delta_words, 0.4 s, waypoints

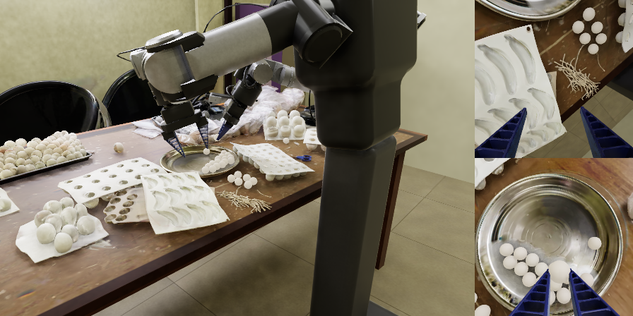R -69 440 1266, -58 81 0, -2 -1 100, 23. L -123 387 996, 34 94 4, 93 -34 10, 69. Camera 543, 0 38 92, 100 0 0

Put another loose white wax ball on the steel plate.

R left 54 down 60 near 23 tipnear 1 cw 2 tipleft 1 close 7 L right 0 tipaway 0 open 1
